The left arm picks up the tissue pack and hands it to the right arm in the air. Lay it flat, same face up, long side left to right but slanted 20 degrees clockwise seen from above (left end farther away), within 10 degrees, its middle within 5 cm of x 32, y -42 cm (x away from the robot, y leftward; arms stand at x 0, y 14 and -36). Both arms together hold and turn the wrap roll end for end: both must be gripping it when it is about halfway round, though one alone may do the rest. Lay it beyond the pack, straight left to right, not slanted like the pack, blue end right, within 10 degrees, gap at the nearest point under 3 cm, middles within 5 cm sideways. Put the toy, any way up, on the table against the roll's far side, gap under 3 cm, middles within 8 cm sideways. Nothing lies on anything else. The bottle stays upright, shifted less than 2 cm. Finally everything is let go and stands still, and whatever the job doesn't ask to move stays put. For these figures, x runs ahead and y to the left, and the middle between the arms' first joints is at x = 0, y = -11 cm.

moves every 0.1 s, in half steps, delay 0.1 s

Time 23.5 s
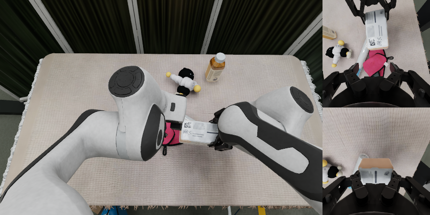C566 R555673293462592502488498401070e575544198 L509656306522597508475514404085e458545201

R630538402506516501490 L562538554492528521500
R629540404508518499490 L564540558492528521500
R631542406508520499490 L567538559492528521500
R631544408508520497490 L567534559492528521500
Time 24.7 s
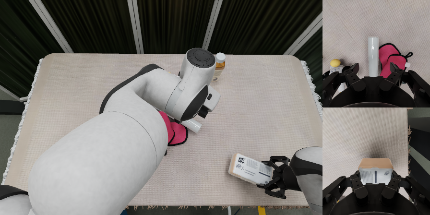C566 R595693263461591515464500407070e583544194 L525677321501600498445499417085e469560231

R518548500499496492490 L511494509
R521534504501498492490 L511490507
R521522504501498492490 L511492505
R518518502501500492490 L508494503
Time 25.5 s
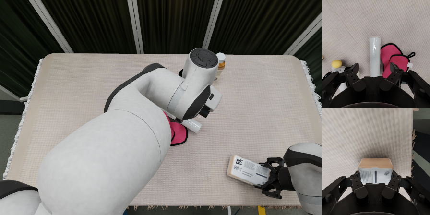C566 R597698264462592514465500406070e583545203 L527677322500600500444500417085e470561232

R508508497
R508506497
R508504497
R506504497
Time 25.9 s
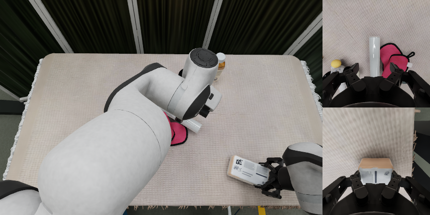C566 R597699264463592514466501406070e583545204 L526677322500600499445499417085e470561232

R506504497
R504504498
R504504496
R504504496500500498515 L498516502500500500483
R504504496500500498515 L496534504500500500483
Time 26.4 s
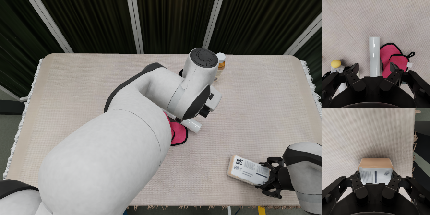C566 R597699264463592514465501406070e583545205 L526677322500600499444499417081e470562232

R504504496500500498515 L493558507500500500487
R500502496498500500509 L491574511502500498495
R500482498 L496578515
R502464500 L499574512
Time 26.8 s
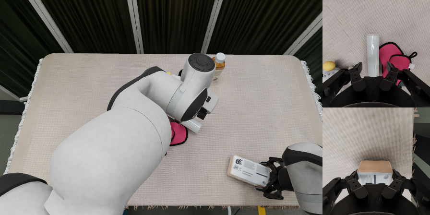C566 R598700263465593514466501406085e583545204 L525686322499600497445497417068e471565235

R506432497 L501564510
R506404497 L503556508
R492370497505504506500 L503542510
R479348494507504507500 L505534510
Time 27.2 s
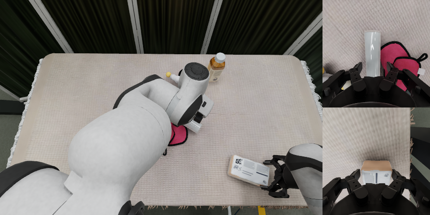C566 R602692265466593511467499405085e583544195 L524695323499600497444497417068e472568239

R471356489507504505500 L505520510
R468374485504504504500 L505508510
R473416477 L505502510
R479454472 L505500510
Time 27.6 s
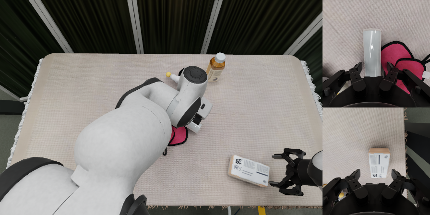C566 R599674267463592516467503406085e581544177 L524698323499600497444497417068e473570240

R487480469 L505500510
R489494471494502499500 L503500508
R493496473492502499500 L503502506
R493494475494502499500
